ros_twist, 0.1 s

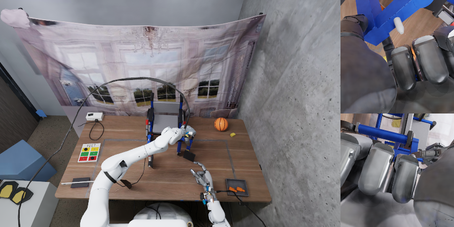R 403 -188 224, 48 86 17, -83 38 41, 67, tips -64 -118 236, -60 -198 237, -25 -138 135, -4 -141 131, 14 -147 123. L 578 -181 244, 2 2 -100, 90 -43 1, 23, tips -60 146 219, -60 181 221, -30 148 124, -9 149 120, 11 155 112. Camera -74 -9 1244, 67 -3 -74, -1 -100 3

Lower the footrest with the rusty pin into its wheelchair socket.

right_twist: {linear: {x: 0.000, y: 0.000, z: 0.000}, angular: {x: 0.00, y: 0.00, z: 0.00}}
right_gripper: {position: 0.070}
right_thumb: {thumb_x: 0.000, thumb_y: 0.000, thumb_z: 0.000}
right_index: {index_x: 0.000, index_y: 0.000, index_z: 0.000}
right_middle: {middle_x: 0.000, middle_y: 0.000, middle_z: 0.000}
right_ring: {ring_x: 0.000, ring_y: 0.000, ring_z: 0.000}
right_little: {little_x: 0.000, little_y: 0.000, little_z: 0.000}
left_twist: {linear: {x: 0.000, y: 0.000, z: 0.000}, angular: {x: 0.00, y: 0.00, z: 0.00}}
left_gripper: {position: 0.050}
left_thumb: {thumb_x: 0.000, thumb_y: 0.000, thumb_z: 0.000}
left_index: {index_x: 0.000, index_y: 0.000, index_z: 0.000}
left_middle: {middle_x: 0.000, middle_y: 0.000, middle_z: 0.000}
left_ring: {ring_x: 0.000, ring_y: 0.000, ring_z: 0.000}
left_little: {little_x: 0.000, little_y: 0.000, little_z: 0.000}
